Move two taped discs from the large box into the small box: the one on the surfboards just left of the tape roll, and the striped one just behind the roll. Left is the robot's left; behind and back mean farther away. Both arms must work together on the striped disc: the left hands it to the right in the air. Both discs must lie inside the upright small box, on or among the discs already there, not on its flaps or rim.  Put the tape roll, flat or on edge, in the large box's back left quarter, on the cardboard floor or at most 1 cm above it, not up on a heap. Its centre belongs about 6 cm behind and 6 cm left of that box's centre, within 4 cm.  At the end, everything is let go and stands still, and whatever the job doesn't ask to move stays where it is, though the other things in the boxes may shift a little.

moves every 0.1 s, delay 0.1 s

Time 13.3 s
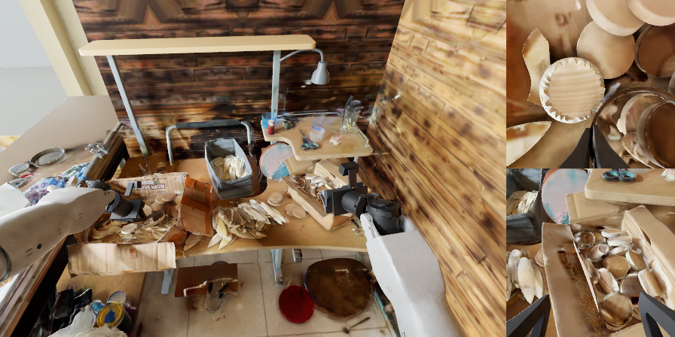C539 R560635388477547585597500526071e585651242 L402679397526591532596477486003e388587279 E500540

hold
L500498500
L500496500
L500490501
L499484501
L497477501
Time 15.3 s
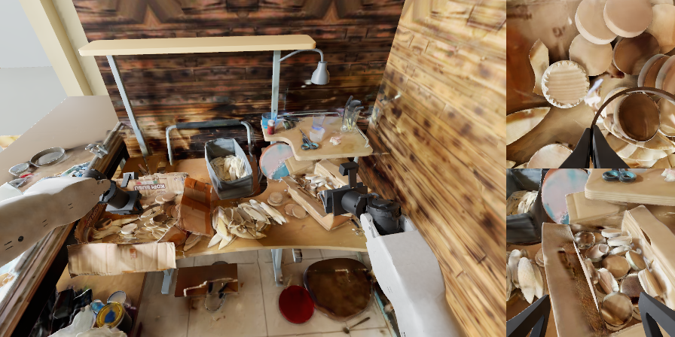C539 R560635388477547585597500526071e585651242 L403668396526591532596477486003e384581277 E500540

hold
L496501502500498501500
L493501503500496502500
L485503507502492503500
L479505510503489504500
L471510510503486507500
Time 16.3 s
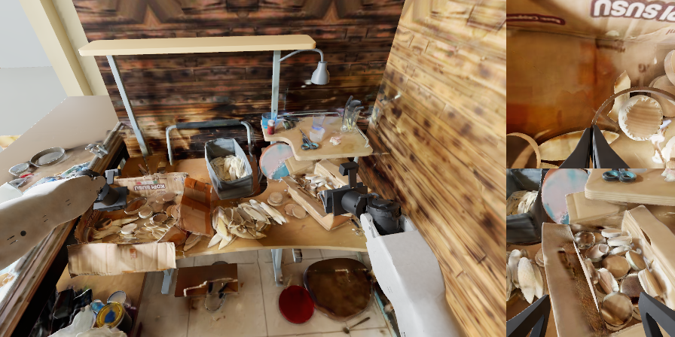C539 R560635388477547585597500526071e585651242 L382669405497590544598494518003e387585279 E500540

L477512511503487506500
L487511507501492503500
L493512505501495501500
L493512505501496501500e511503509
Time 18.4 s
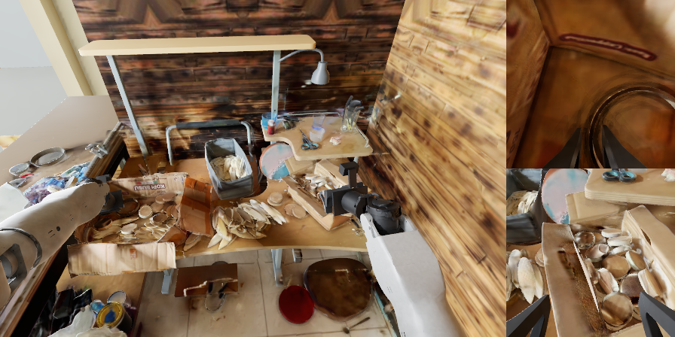C539 R560635388477547585597500526071e585651242 L370680410482587546594501535017e398591286 E500540

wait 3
L500497500
L500495499
L500487497
L498480495
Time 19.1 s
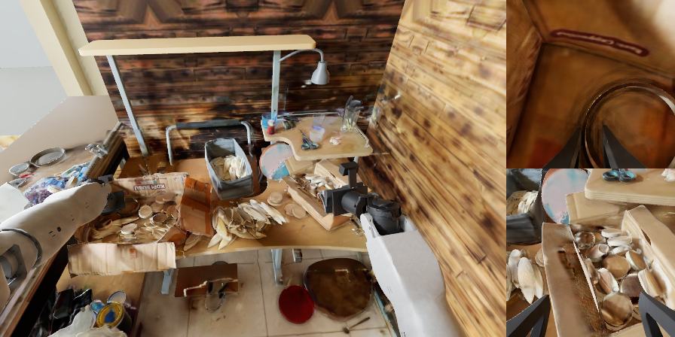C539 R560635388477547585597500526071e585651242 L372679409483587546594501534017e395590284 E500540

L500475493499501500500
L504471493499503501500
L516474492498508501540
L525478492497512502540
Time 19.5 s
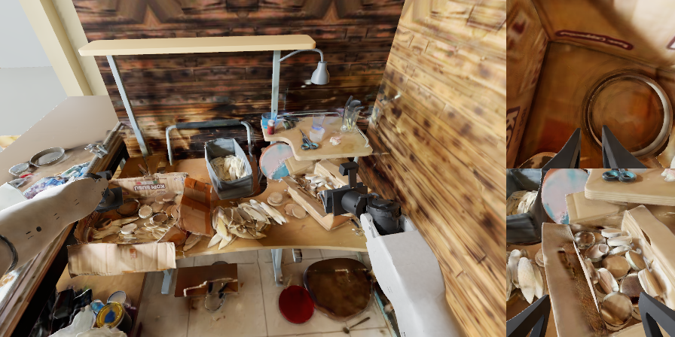C539 R560635388477547585597500526071e585651242 L376671407484588545596502529030e390586281 E500540

L530483491496515503532
L533488490495517503513
L521492494497511502505
L519491496498510503500
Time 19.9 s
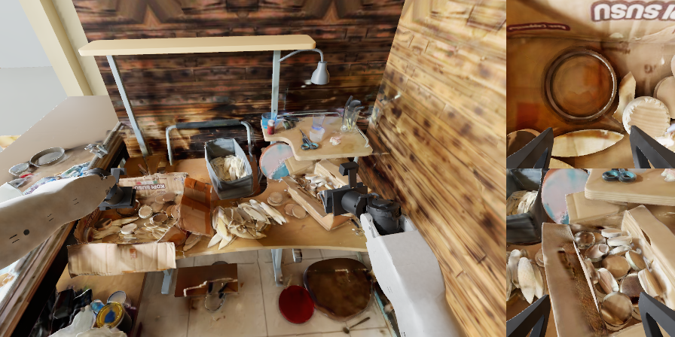C539 R560635388477547585597500526071e585651242 L388667403490590542599507508062e386582278 E500540

L522491494497512503500
L520491494497510502500
L518494498498509502500
L515498498497509503500
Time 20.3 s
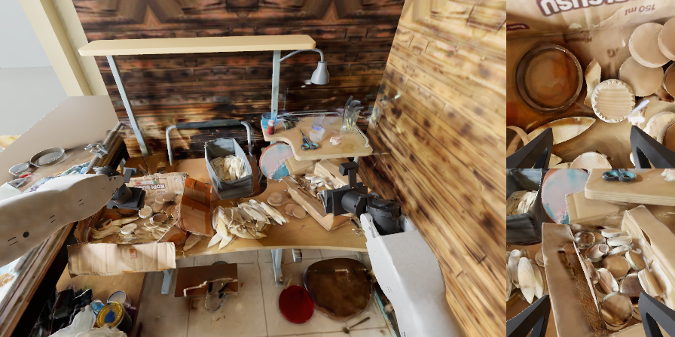C539 R560635388477547585597500526071e585651242 L396665401493591540599510494062e385580278 E500540

L514499498497508502500
L511497500499505501500
L509499503500503501500
L505503503499503501500
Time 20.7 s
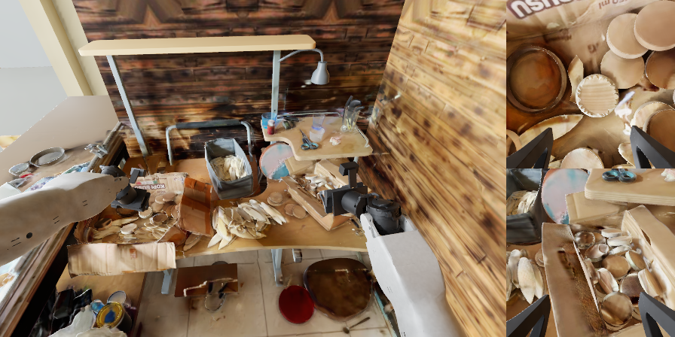C539 R560635388477547585597500526071e585651242 L400666400494592538598512486062e385579279 E500540

L505506502499503501500
L503505503
L501504504
L499505504
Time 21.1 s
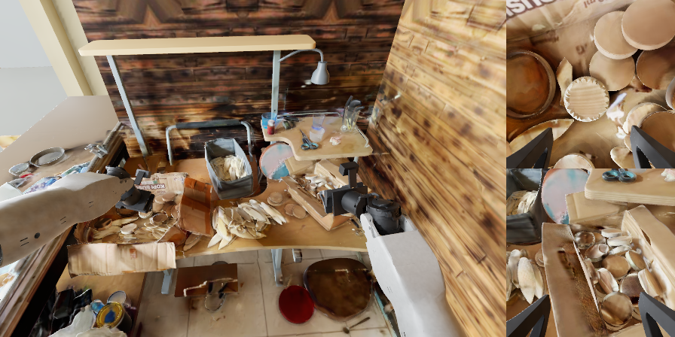C539 R560635388477547585597500526071e585651242 L402668401494593537598513483062e387580281 E500540

L498505503
L498504501e502507500
L498503500e501506499
L498503498
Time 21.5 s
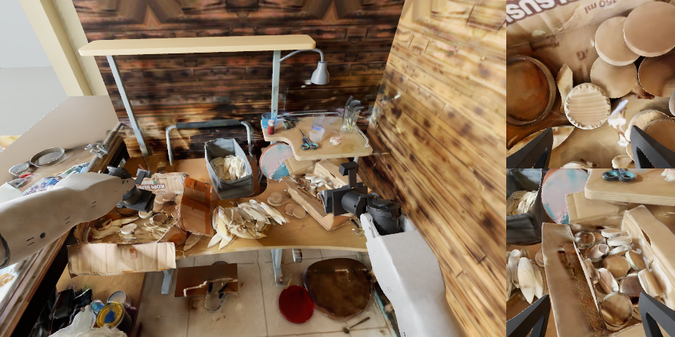C539 R560635388477547585597500526071e585651242 L402669402494592538598513483062e388581281 E500540

L498503498
hold
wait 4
L500502501
L499504502500501501500
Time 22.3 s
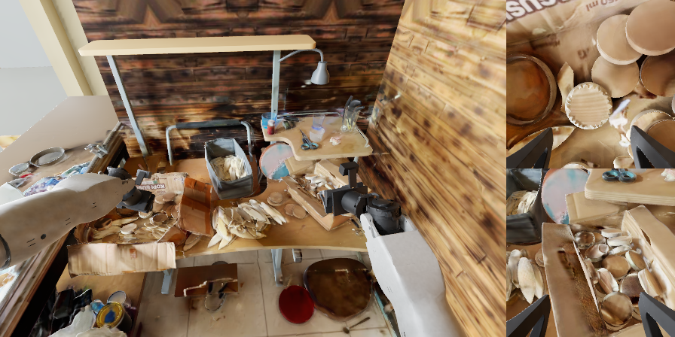C539 R560635388477547585597500526071e585651242 L401670402494592538598513483062e389582282 E500540

L498510504
L498515505500501503500
L498518507501500503500
L500520506
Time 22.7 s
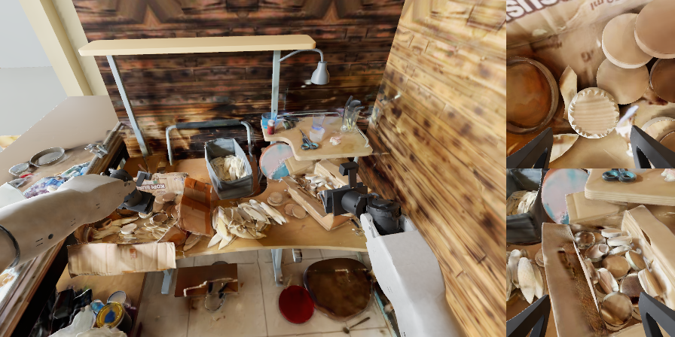C539 R560635388477547585597500526071e585651242 L400675405492592538597516483062e392584284 E500540

L500518505500501501500
L498515504
L499510504e508512502
L499507503e506511500
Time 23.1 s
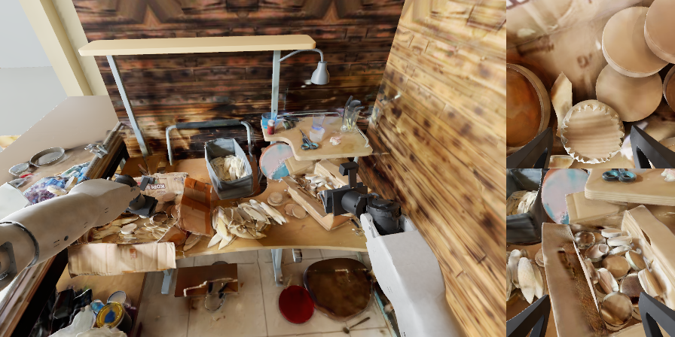C539 R560635388477547585597500526071e585651242 L399679406491592539597517482062e395586286 E500540

L500508499
L499507497
L500503498500500501494
L500503498500500501494
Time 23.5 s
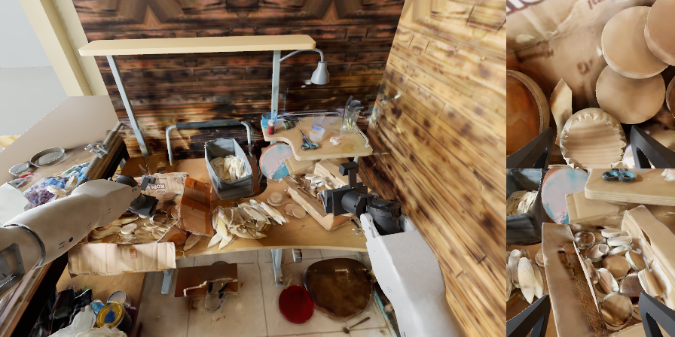C539 R560635388477547585597500526071e585651242 L400680407491592539597516483061e396588286 E500540

L499503498500500501488
L499503498500500501488
L499502498500500501488
L498502499500500501488
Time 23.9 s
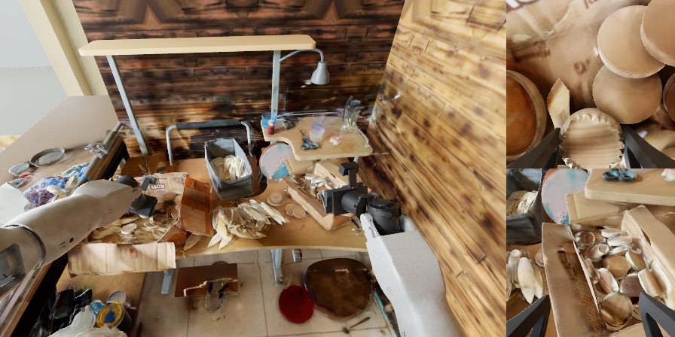C539 R560635388477547585597500526071e585651242 L400680407491592539597517482049e396588286 E500540

L499502499500500500494
L498502499500500500494
L498499499500500500494
L498497499500500501504
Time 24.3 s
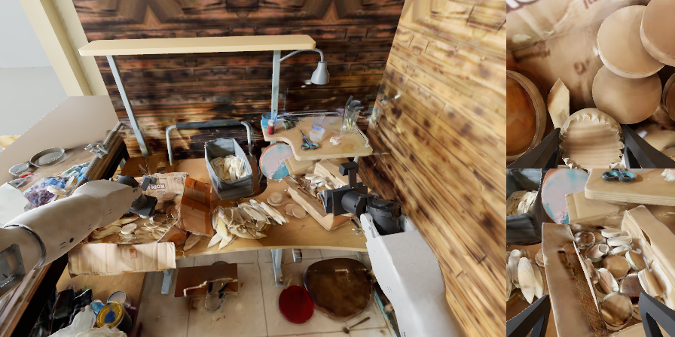C539 R560635388477547585597500526071e585651242 L400680407491592539597517482049e396588286 E500540

L500487499
L501476499
L504460500
L505446503
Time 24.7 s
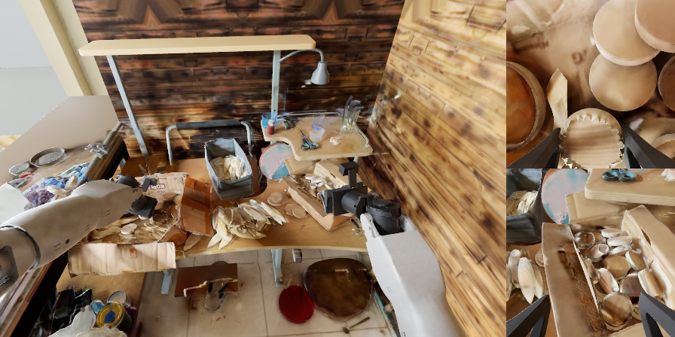C539 R560635388477547585597500526071e585651242 L401676404489592537596519482049e393586284 E500540

L508441504
L507445502
L505462500
L504474500
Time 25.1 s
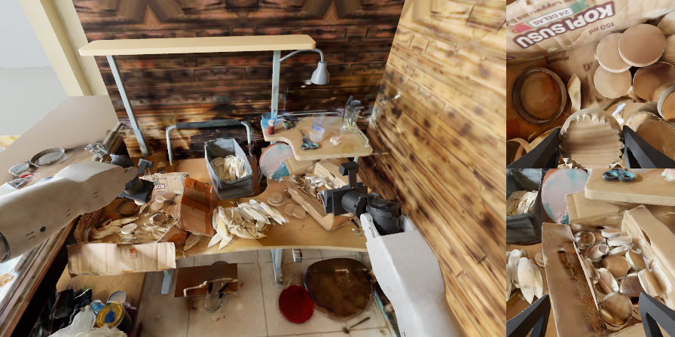C539 R560635388477547585597500526071e585651242 L403657405490592538597518482049e388579282 E500540

L503486501e496487501
L502494500e498490502
L501492503
L502489506
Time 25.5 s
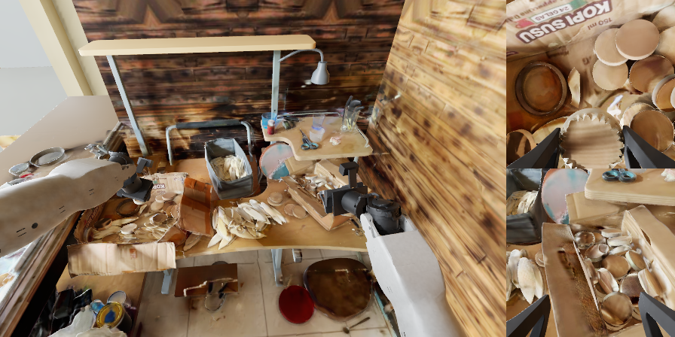C539 R560635388477547585597500526071e585651242 L404656403490592537597518482049e386577281 E500540

L501492504
L501494503
L501495502
L501497501
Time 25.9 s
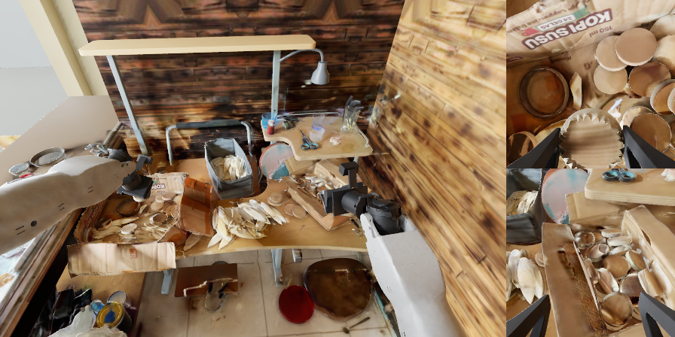C539 R560635388477547585597500526071e585651242 L404655404490592538597518482049e386576282 E500540

hold
hold
hold
R496499499501499501500 L504497499499500498500
R492498499502498502500 L508494497498500496500
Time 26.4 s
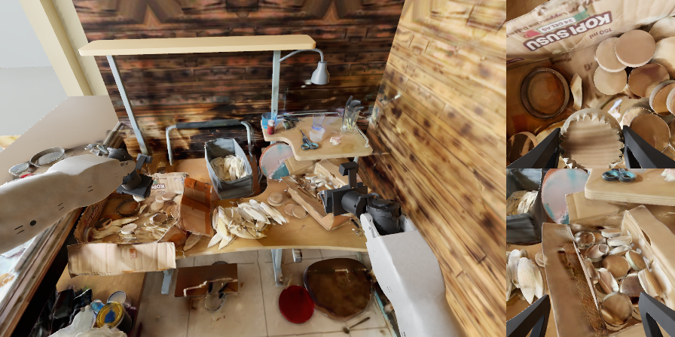C539 R560635388477547585597500526071e585651242 L404654404490592538597518482049e386576281 E500540

R482495497505495504500 L518488494497501491500
R473495494507492506500 L525482492497502487500
R468496492507491508500 L528479491497503486500
R469497492507491508500 L528476491497503486500
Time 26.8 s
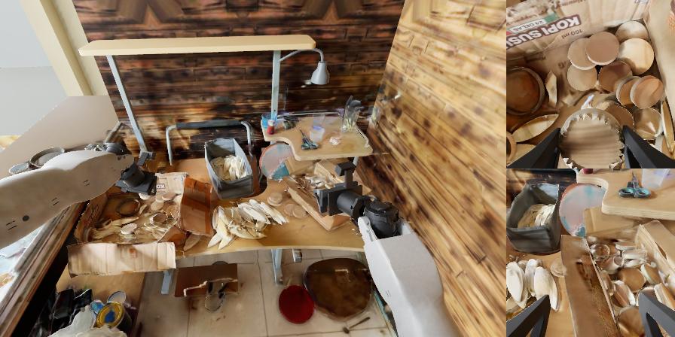C539 R550631386464535587593505536071e585652240 L415648401509594533598498479049e384572281 E500540

R474496494506493506500e503501493 L522479494497502489500
R474496494506493506500e503501494 L523478494497502489500
R473495494507492506500 L527477493497502487500
R480497495506494505500 L525479494498502488500
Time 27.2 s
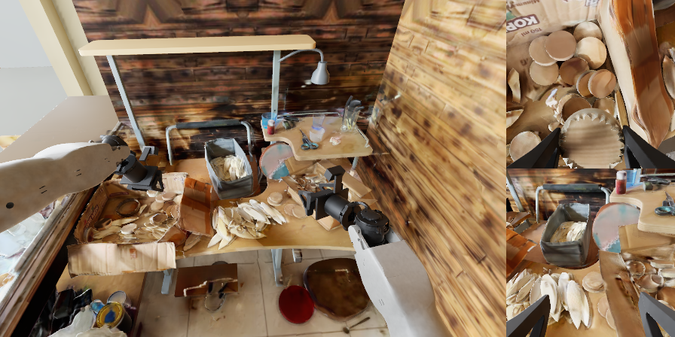C539 R539628384453522585588509546071e584653237 L426641397527592528595480476049e383565281 E500540

R475498494506493506500 L524482494497502489500
R470497493507491508500 L528485490496502487500
R475498494506493506500 L523487493497502489500
R474499494506493506500 L527486493497503488500
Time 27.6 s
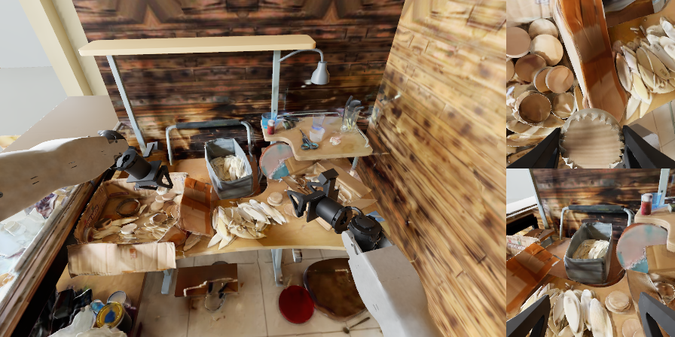C539 R530626382444511582583511555071e583653236 L435636394541588524590464475049e382561281 E500540

R471496494508491507500 L530488491496503486500
R478498496505494506500 L523492493497502490500
R478499496505494506500 L526492493497502489500
R475496495508492508500 L532490490496503486500
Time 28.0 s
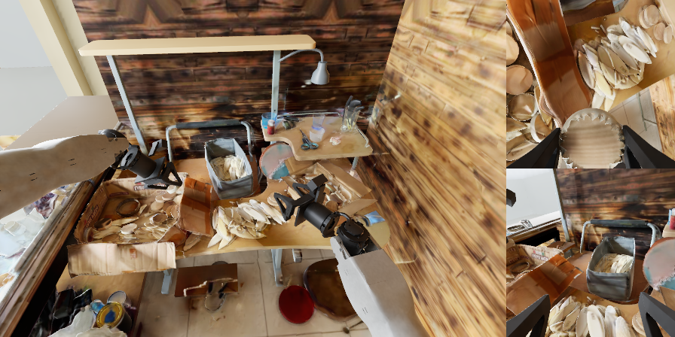C539 R521624380436498577576512564071e581653236 L443632391555581519582449475049e382560281 E500540

R481499497505493505500 L525493492497503489500
R482501497505493505500 L525495491497503489500
R482497497508491507500 L531492489495503486500
R486498499506494506500 L524496490496502489500
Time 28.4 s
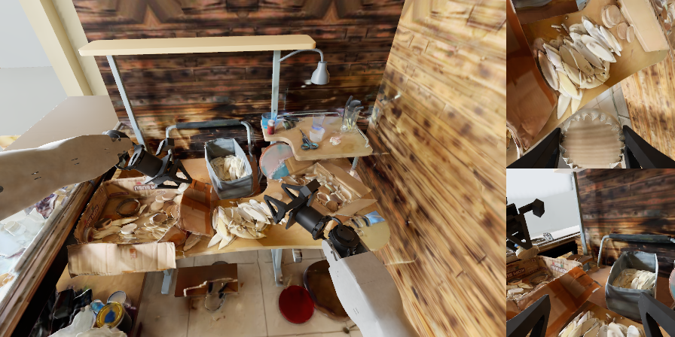C539 R514623378428485568567511573071e578653237 L454627388571569513570433475049e383560282 E500540

R484501499505494506500 L526497490496502490500
R480499496508491508500 L531492489496503486500
R484500498506493506500 L525493492497502488500
R485500499506494505500 L526498489496503489500
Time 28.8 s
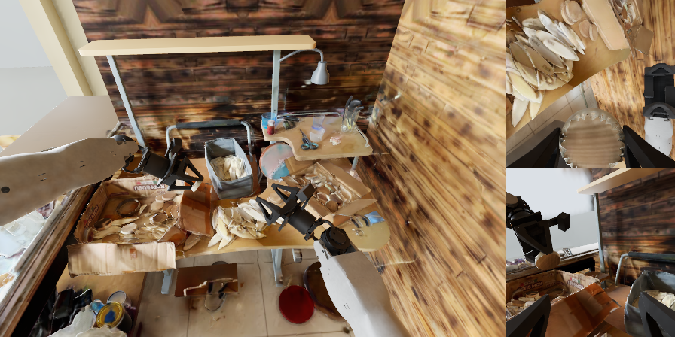C539 R507624376424473559558510581071e576653240 L464624385582557508557422476049e384562283 E500540

R482497497508492507500 L531495488495503486500
R486499499506494506500 L525497490496502489500
R485500499505494506500 L525498490496503490500
R485498497506493506500 L525495491496503489500
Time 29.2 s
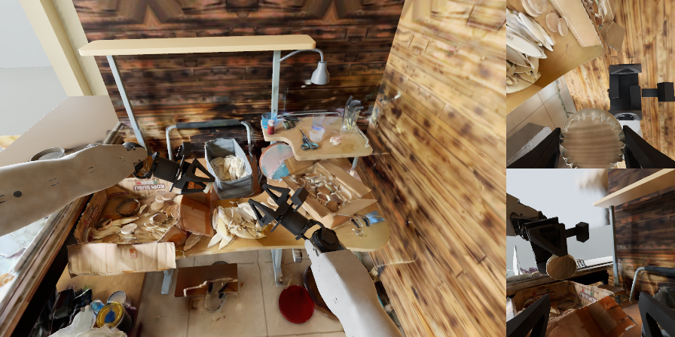C539 R502623375422461549550507586071e572652244 L473622381590544503544413478049e385565284 E500540

R484500499506493505500 L525494491496502489500
R490498500504496503500 L516499494497501494500
R493498501503497503500 L513500494498501495500e503512500
R493499499503497503500 L513498495498502494500e503513500
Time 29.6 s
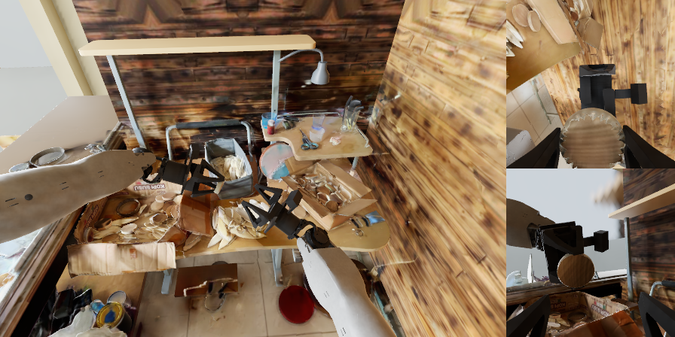C539 R498622374421454540544503590071e569651247 L480619379594534500533408480049e387568285 E500540

R492501500502497503500 L512501494497502494500
R492499499502497503500 L510506493497501497500
R493499499502498502500e503497508 L509503496498501497500
R495499500502498502500e506498507 L507500497499501497500
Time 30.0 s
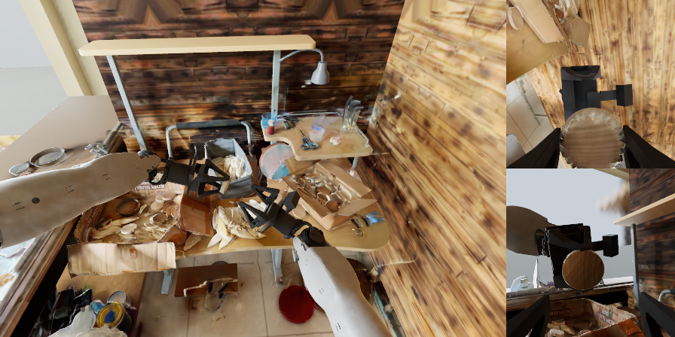C539 R495622373421450536540503592071e568650249 L484618377596527498526405482049e388570285 E500540

R497500500502498501500 L508500497499501497500
R501500502502499501500 L509499497499501497500
R498500500502498501500 L508500497499501496500e503510500
R498501500 L506500498e502509499
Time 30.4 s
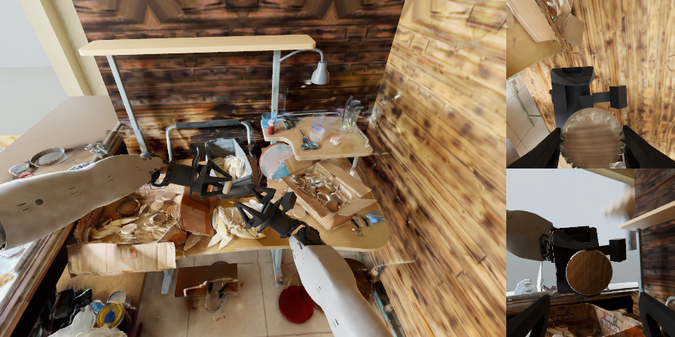C539 R494622373421448532538500593071e568649251 L487616377598522497521404482049e388571285 E500540

L503504497
L501507497
L501504499
L501503499
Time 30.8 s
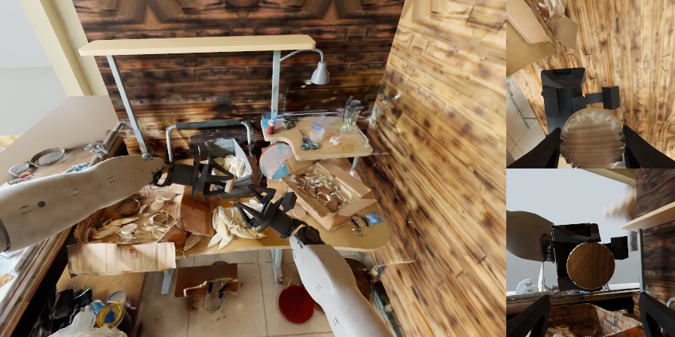C539 R494623373421448532537500593071e568649252 L487616377598521497520404482049e389573285 E500540

L501503499
L501502499
hold
hold
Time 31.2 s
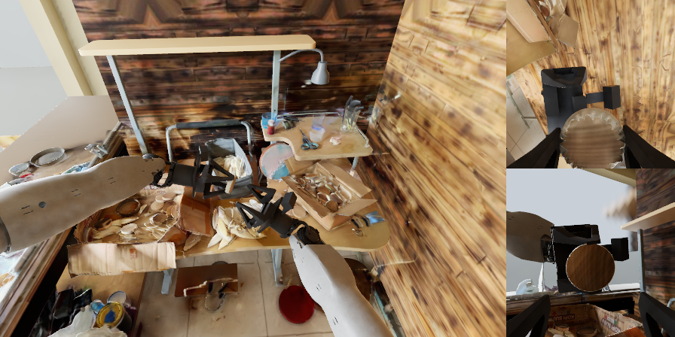C539 R493622373421448532537500593071e568649252 L487617376598521496520404483049e389573285 E500540

hold
R498498501
R495496501
R490492502
R485489503
R482487505
R481486505e497495511
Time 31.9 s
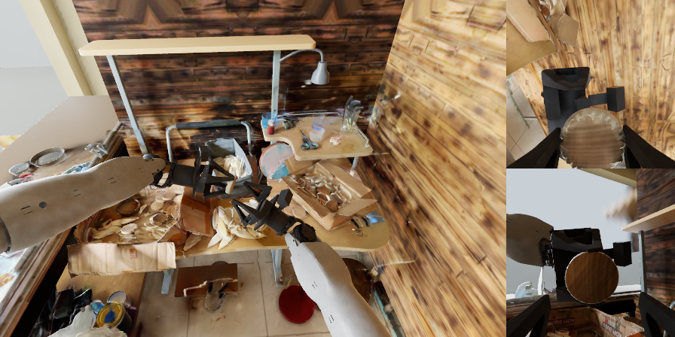C539 R489619374421447532537500593071e566648254 L487617376598521496520404483049e389573285 E500540

R482487506e500495511
R486489506
R494493508
R494495506
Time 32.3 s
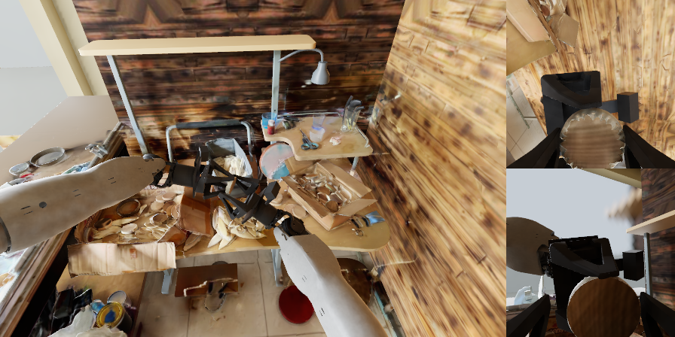C539 R483615376421447531537500593071e564646257 L487617376598521496520404483049e389573285 E500540

R496498503
R497499501e507499503
R499501500500501500494e509499503
R501501500500501499494
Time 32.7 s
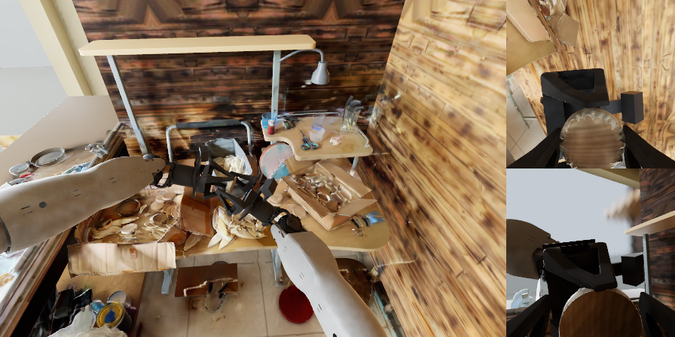C539 R479614376421447531536500593070e564646258 L487617376598521496520404483049e389573285 E500540

R506501504500501499488
R504501502500500500488
R501500500500500500488
R499500500500500500488
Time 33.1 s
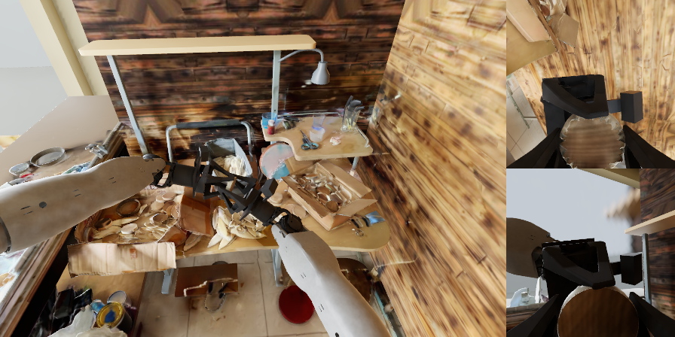C539 R481614377421447532537500593051e566646259 L487617376598521496520404483049e389573285 E500540

R500500500500500500488
R500501499500500500488
R500500499500500500494
R500501500500500500494
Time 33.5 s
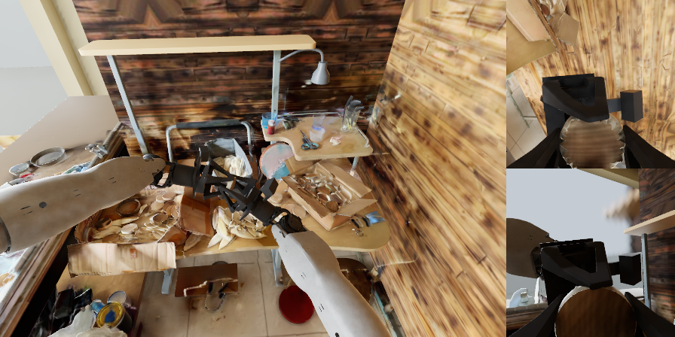C539 R481614377422447532538500593047e566646259 L487617376598521496520404483049e389573285 E500540

R500500500500500500494
R500500499500500500504
R500500500
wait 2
L500500500500500500515
L500500500500500500515
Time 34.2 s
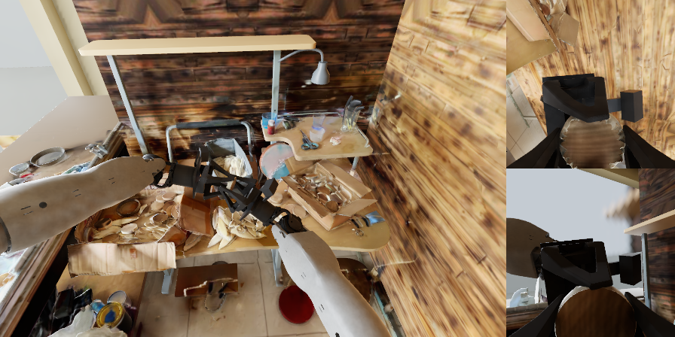C539 R481614377421447532538500593047e566646259 L487617376598521496520404483052e389573285 E500540

L500500500500500500511
hold
hold
hold
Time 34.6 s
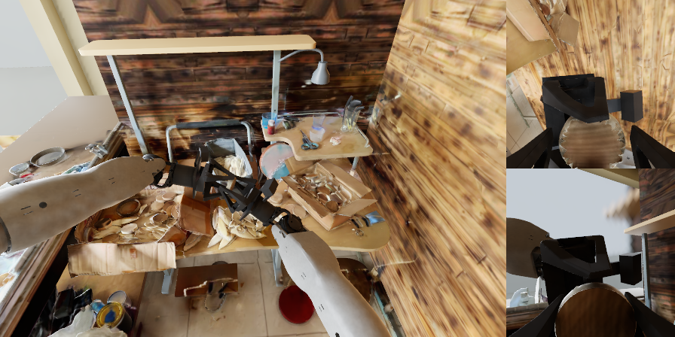C539 R481614377421447532538500593047e566646259 L487617376598521496520404483062e388572285 E500540

hold
R501500501499500498500 L494499500
R503501502497501497500 L488498501500499501500
R507501505494502493500 L477499502500498504500
R509500507492502490500 L467495503501497506500
R515499509490503488500 L460496504502495510500
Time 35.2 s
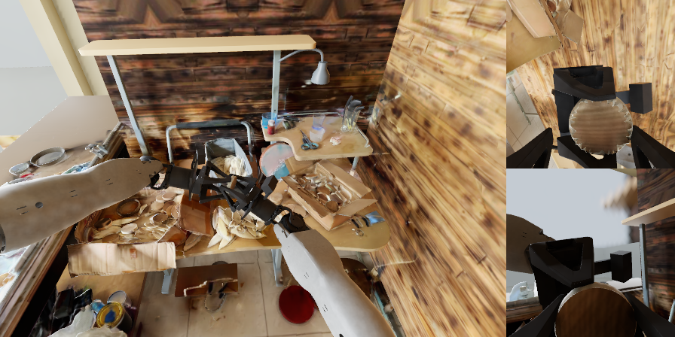C539 R482615379418457537539505592047e570646259 L481619375597526496525404484063e386569284 E500540

R517501511489504486500 L458499503502494513500
R512499506494502490500 L475497501501496508500
R511499506494502490500 L477499500501496510500
R512500510490503488500 L474504499501494514500
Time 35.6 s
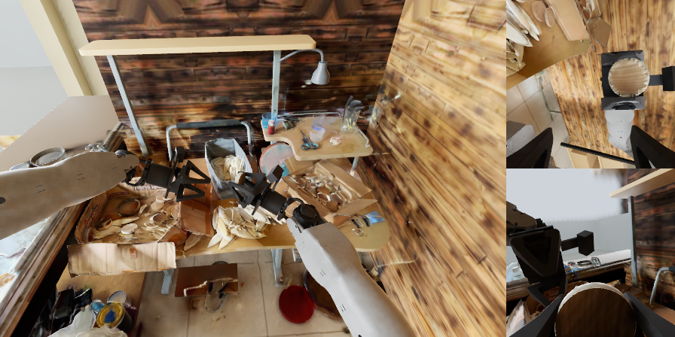C539 R488617383414479546544512589047e579645260 L467622376589544504545412485063e380562278 E500540

R517499513489503486500 L468506498502493517500
R522499516489503485500 L461504500503492516500e483500476
R528503520489504484500 L461505500502492516500e484506476
R530504522489504484500 L464511495500492515500
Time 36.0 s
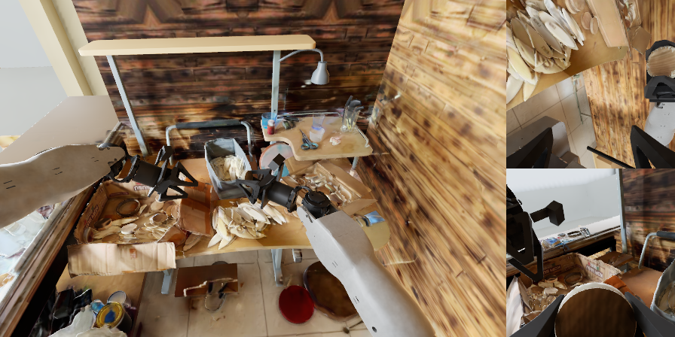C539 R495619388413502550550517585047e585642264 L455621378577561516563424487063e376560272 E500540

R531506523489504485500 L464521491499493518500
R531506524489504485500 L465514494501493517500e490507482
R531507524489504485500 L466504500502493516500e491510482
R532509525489504484500 L464506499502492517500
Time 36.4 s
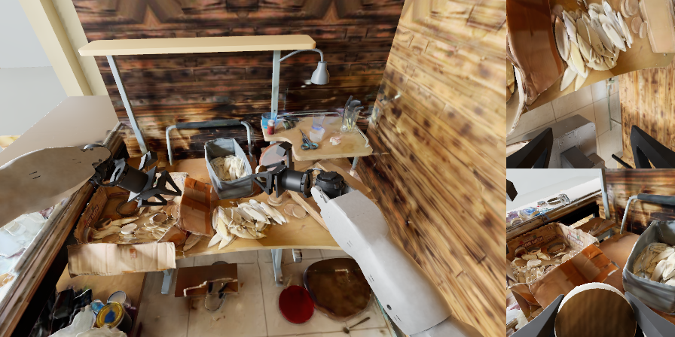C539 R506622396419528551557520580047e591636272 L442626378558578523581442493063e372561266 E500540

R532508524489504484500 L463519492499492517500
R532508525489504485500 L465520491499493517500
R521502517494503491500 L480505498501496509500e497509491
R521504517494503491500 L484499501502496508500e498510492
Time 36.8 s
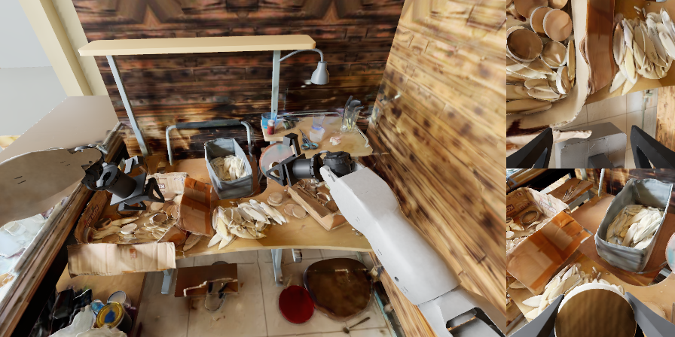C539 R517626405429549550565519574047e596628281 L428634375536589527592462502063e370563262 E500540

R523511517491502489500e515475522 L477506498501495511500
R523513517491502490500e516474521 L477518491499496511500
R530503522494503491500 L477515492499496511500
R535503526494504490500 L476507498501495512500
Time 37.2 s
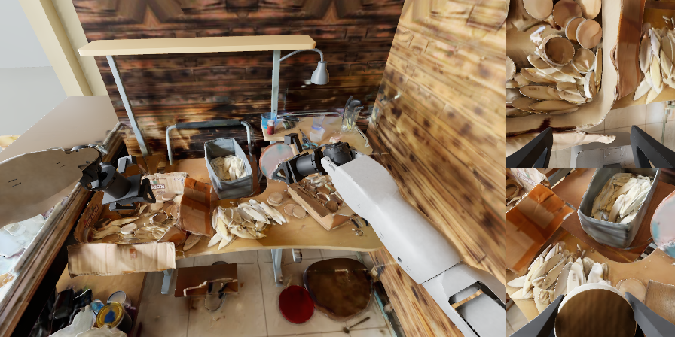C539 R525631410437563545568518571047e600620288 L419638374520593530597476508063e369565260 E500540

R528509521492503490500 L479503500501495511500
R528510521492503490500 L479504499501495511500e499506497
R531508522492503489500 L477506498501495512500e500507496
R537503527493504488500e516446529 L478511496500496511500
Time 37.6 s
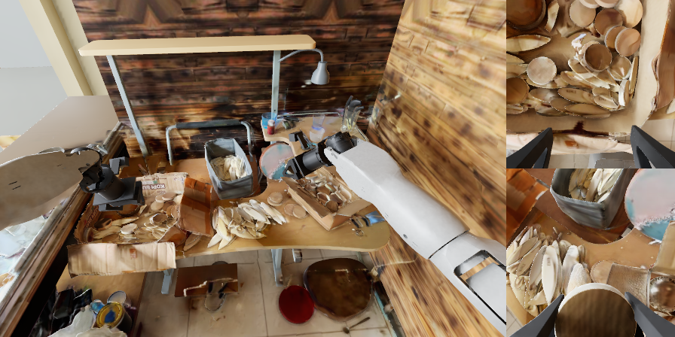C539 R532639415446576537572518567047e605608296 L410637377502594534599492515063e369566259 E500540

R539505530493504488500e504452528 L478516495499496511500
R538511531493504489500e491458527 L477516498500496511500
R529511526494504491500e486469521 L482511500501496508500
R516512521497503495500 L486519504501497506500
